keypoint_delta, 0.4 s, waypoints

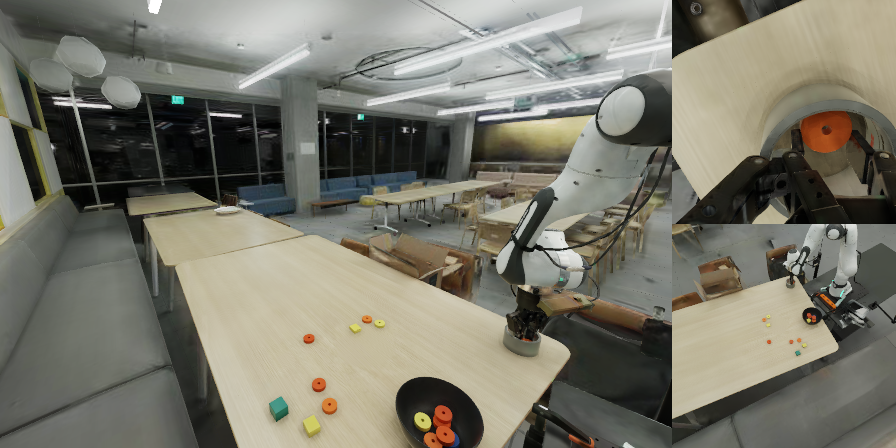R 561 554 700, 0 100 -1, -97 0 -24, 34. Camera 587, 0 26 97, 100 1 0

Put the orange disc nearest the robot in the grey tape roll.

R500498496514500505486500499
